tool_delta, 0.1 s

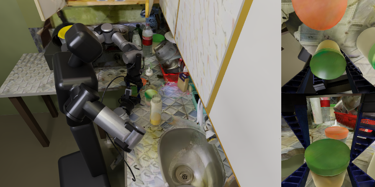R -56 939 981, 23 12 97, 97 0 -23, 72. L -56 907 978, 0 100 0, 84 0 -54, 76. Camera 986, 0 69 72, 100 1 0

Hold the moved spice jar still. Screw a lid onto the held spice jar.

R500500500500500500496 L500501500500500539460
